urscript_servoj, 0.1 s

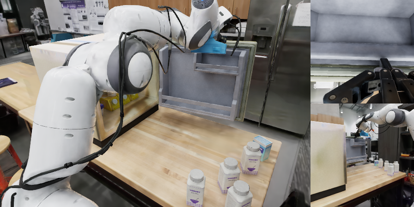R joints -2 23 -8 -75 26 151 -27, 852 -96 430, 81 5 -58, -6 100 1, 0. Camera -130 -322 622, 78 44 -44, 47 -88 -4
servoj([-0.0271, 0.4005, -0.1357, -1.3166, 0.4622, 2.6419, -0.4710])
rq_move(254)

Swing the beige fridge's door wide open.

servoj([-0.0429, 0.5004, -0.1262, -1.1807, 0.4777, 2.6719, -0.4814])
rq_move(255)
